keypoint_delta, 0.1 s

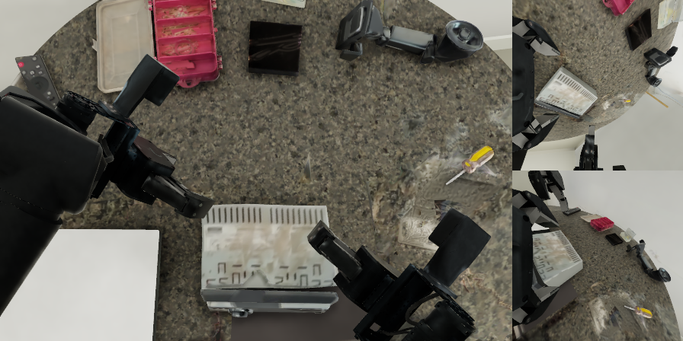R 109 780 155, -30 72 62, 71 60 -36, 107. L -80 782 231, 66 75 -7, 52 -52 -68, 107. Camera 910, 0 95 31, 100 0 0

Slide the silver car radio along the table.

R474504480504498504484507483 L529504509492487471511502472
